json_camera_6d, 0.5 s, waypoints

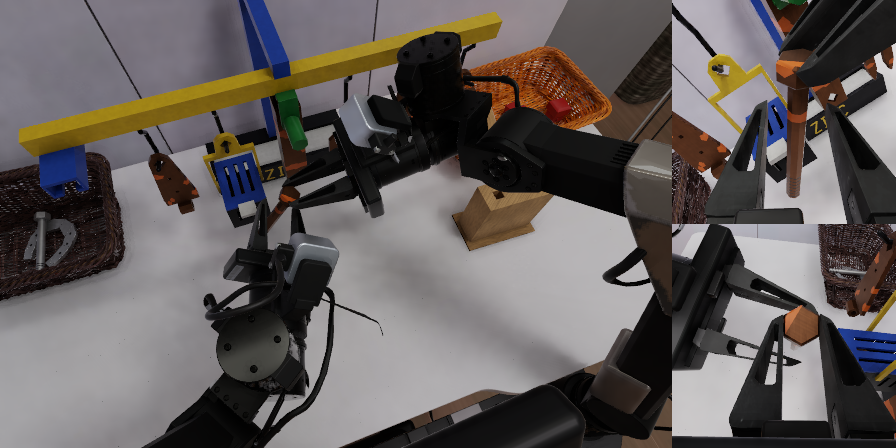R -44 -34 462, -92 38 5, -34 -88 34, 21. L -65 -14 487, -5 -87 49, 88 19 43, 35. Camera 655, 0 -46 -89
{"right": {"position": [-0.044, -0.034, 0.462], "rotation": [-0.175, -0.293, -0.940, -0.339, -0.879, 0.337], "gripper": 0.021}, "left": {"position": [-0.065, -0.014, 0.487], "rotation": [0.468, -0.451, -0.760, 0.882, 0.194, 0.428], "gripper": 0.035}}

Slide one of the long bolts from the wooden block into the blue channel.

{"right": {"position": [-0.044, -0.034, 0.462], "rotation": [-0.177, -0.294, -0.939, -0.337, -0.879, 0.338], "gripper": 0.035}, "left": {"position": [-0.066, -0.015, 0.488], "rotation": [0.470, -0.450, -0.759, 0.881, 0.192, 0.432], "gripper": 0.000}}
